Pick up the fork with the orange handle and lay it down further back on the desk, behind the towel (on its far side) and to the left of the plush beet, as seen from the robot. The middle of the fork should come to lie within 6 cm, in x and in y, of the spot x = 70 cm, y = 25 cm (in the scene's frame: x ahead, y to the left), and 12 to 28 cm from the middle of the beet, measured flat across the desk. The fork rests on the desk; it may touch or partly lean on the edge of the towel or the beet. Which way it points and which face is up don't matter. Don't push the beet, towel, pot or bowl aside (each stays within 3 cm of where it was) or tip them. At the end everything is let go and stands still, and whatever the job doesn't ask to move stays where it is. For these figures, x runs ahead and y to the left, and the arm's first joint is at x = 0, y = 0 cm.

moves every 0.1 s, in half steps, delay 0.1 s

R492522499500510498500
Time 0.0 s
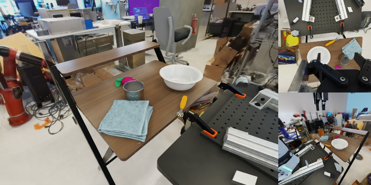C535 R568489362495599488420489441087e640412272

R486544499502520498500
R476570500502528498500
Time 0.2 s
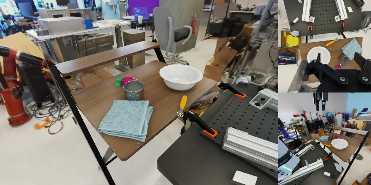C535 R568490362495599487419489442087e640412272

R468586501504532498500
R468582499502530498500
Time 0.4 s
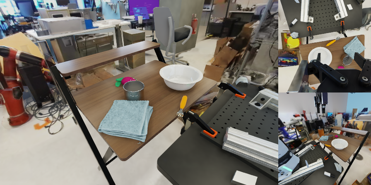C535 R567496362496599489415490448087e639411273

R468584499502532498500
R466584501502534498500
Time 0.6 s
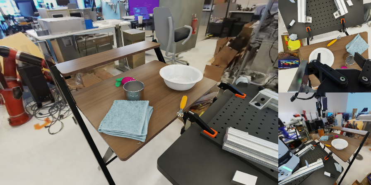C535 R565503361496599489412492454087e637411274

R468580501504532500500
R468586501504534500495
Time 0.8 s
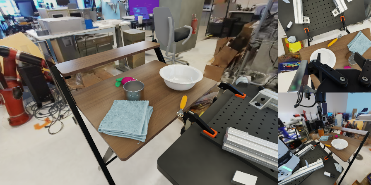C535 R563507361496599490409493459087e636410275

R468588499504538500495
R470584499502536498500
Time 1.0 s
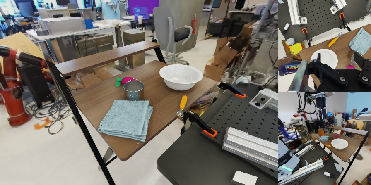C535 R561514361496600492406493466085e634410277

R470586499502538498494
R470590501502540498494
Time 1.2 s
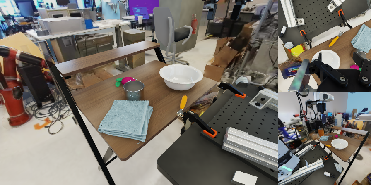C535 R560520361496600493404495474082e631409279

R472586501502538500500
R472590501502538498496
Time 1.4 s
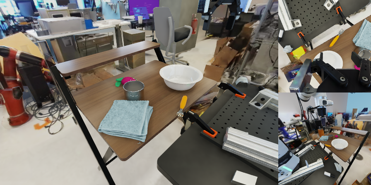C535 R558527361497600494402496483076e628409281

R472592501502540498500
R472586501502538498500
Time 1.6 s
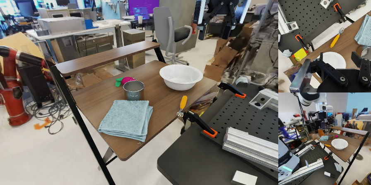C535 R556533361497600495400497491074e625408285

R472590501502538498494
R474592504502538500494
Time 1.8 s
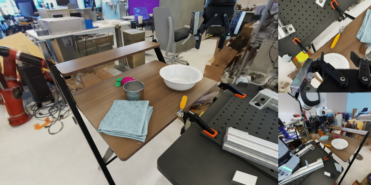C535 R554541360498600496400498502071e620408290

R476588504502536500500
R478592504502536498496
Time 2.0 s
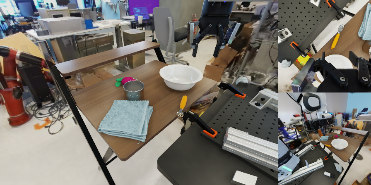C535 R553546360498600496400498509066e617408293

R478596504502536498500
R480590504504532496500
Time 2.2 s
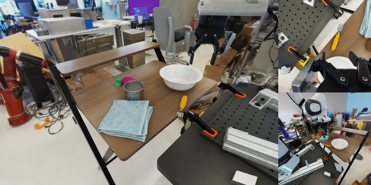C535 R551554360498600497402498520062e612409300

R482592504504530496500
R482586504504528496500
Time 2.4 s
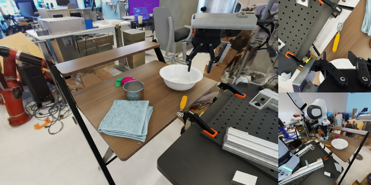C535 R551559360498600498403499525062e609410304

R481578506502524498500
R479566508502520498500
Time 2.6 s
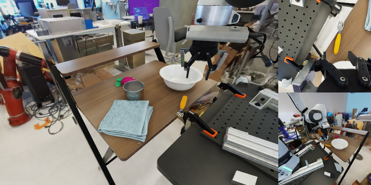C535 R550565359499600499405500532062e605412309

R481554512502518500500
R481544514502516500500
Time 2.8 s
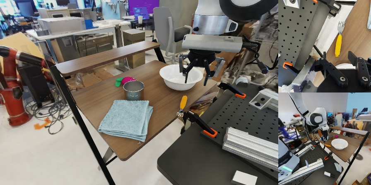C535 R550570359500600499407500536062e602414313

R483538512502514500500
R485530511504512500500
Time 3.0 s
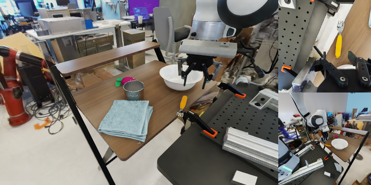C535 R549573359500600498408501540062e600416316

R485526511504510500500
R487524509504508500500
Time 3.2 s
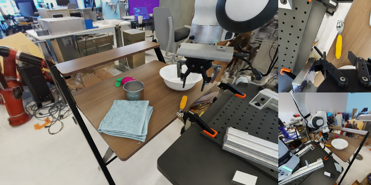C535 R549576359500600499409501542062e598417318

R487522509502508500500
R487522509502508498500
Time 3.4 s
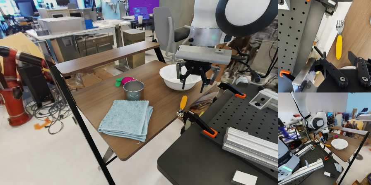C535 R549577359500600499410501544062e597418319

R487516511502506500500
R487512511
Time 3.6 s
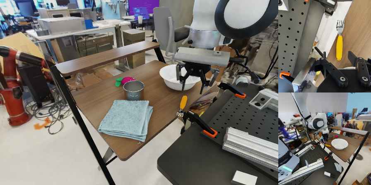C535 R549578359501600499411501545062e596418320

R489506511
R489504509
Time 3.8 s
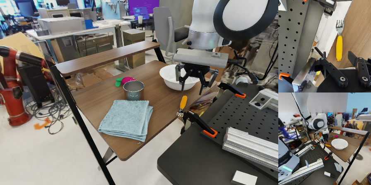C535 R548579359501600498411501545062e595419321

R491502509
R491502509
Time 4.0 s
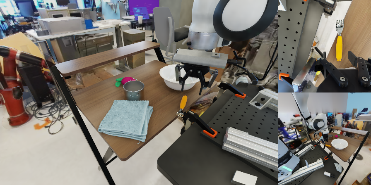C535 R548579360500600499411501546062e595419321

R493502507
R494502503
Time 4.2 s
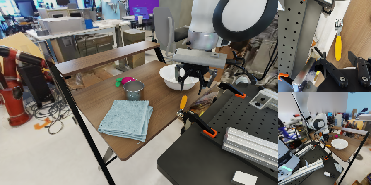C535 R548579360500600499411500546062e595419321

R496502502
hold
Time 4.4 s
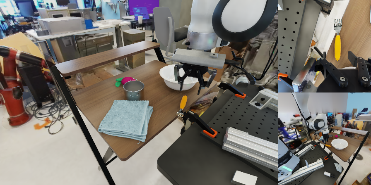C535 R547579360500600500411500546062e594419321

hold
hold
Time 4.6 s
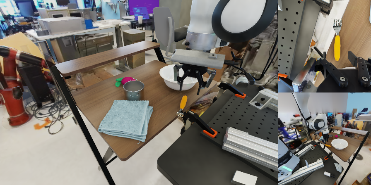C535 R547580361500600500411500546062e594420321

hold
R491526507500496500492
R483554514500492500492
R474574520500490498493
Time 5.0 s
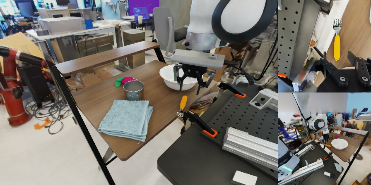C535 R547580361500600500411500545057e593420322

R478588516500494498500
R485590511
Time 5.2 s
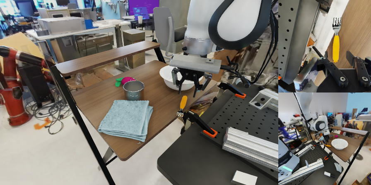C535 R545585362500600500410500543053e590424325

R489572505
R494552503
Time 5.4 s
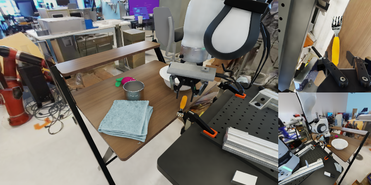C535 R544591363501600500410500543053e585428329

R495526506500500500482
R495510506500500500482
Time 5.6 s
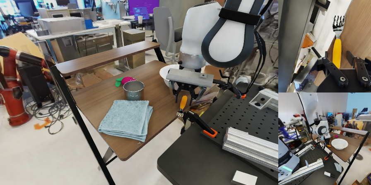C535 R544596363501600500409501543052e582431331

R496500504500500500485
R500498502
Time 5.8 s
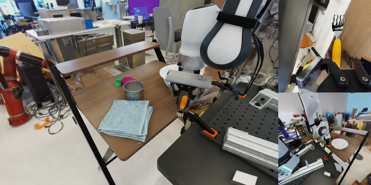C535 R543596363500600500409500542035e582432331

hold
hold
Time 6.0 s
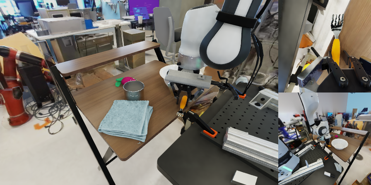C535 R543596363500600500409500542035e582432331

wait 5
R502498498500500500465
R502498498500500500465
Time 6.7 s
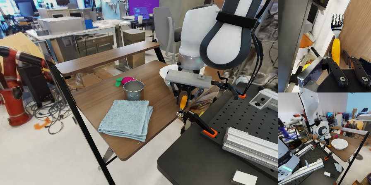C535 R543596363500600500409500542034e582432331

R502498498500500500467
R502500498498500500478
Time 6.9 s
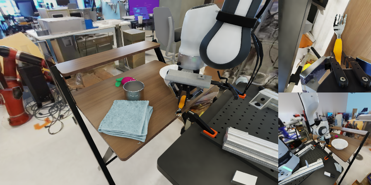C535 R543596364500600501409500542022e582432331

R502500498498500500478
R502500498498500500478
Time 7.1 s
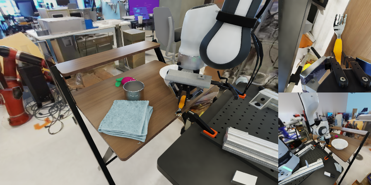C535 R543596364500600501410500543021e582432331

hold
R502500496
R502500496
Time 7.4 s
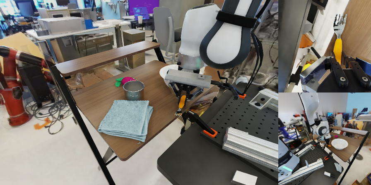C535 R543596364500600500410500543021e582432332

R502500496
R501482488
